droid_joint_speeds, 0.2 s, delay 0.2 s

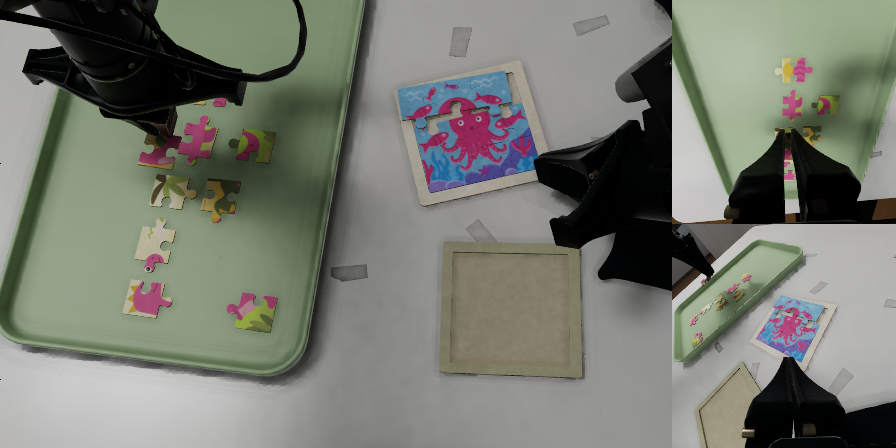R joints 20 121 -37 -50 -45 37, 311 -55 34, 34 74 -58, 69 -62 -38, 0. L joints -9 110 -65 1 48 -4, 339 250 66, 1 1 -100, -12 -99 -1, 6. Camera 1 0 709, 36 15 -92, 6 -99 -14

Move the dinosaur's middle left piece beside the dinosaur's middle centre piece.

[0.00, 0.00, 0.00, 0.00, 0.00, 0.00, 1.00, 0.11, 0.52, -0.61, 0.00, 0.11, 0.09, 0.98]
